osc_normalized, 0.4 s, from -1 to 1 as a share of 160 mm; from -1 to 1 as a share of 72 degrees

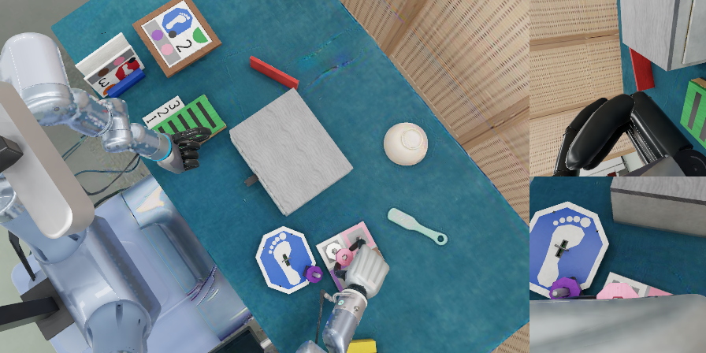R 456 -268 102, -17 59 -79, 97 22 -4, 39, tips -23 88 122, -41 118 147, -39 76 93, -50 75 74, -64 75 60. L 356 146 181, 94 14 -30, -31 8 -95, 22, tips 10 95 118, 34 111 147, 30 71 85, 43 79 70, 57 75 56. Camera 304 -154 1217, 10 14 -99, 82 -58 0

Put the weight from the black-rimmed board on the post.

[-0.346, -0.066, 0.072, 0.065, 0.036, 0.027, 0.62, 0.000, 0.000, 0.000, 0.000, 0.000, 0.000, 0.000, 0.000, 0.000, 0.000, 0.000, 0.000, 0.000, 0.000, 0.000, 0.000, 0.000, 0.000, 0.000, 0.000, 0.000, 0.47, 0.000, 0.000, 0.000, 0.000, 0.000, 0.000, 0.000, 0.000, 0.000, 0.000, 0.000, 0.000, 0.000, 0.000, 0.000]
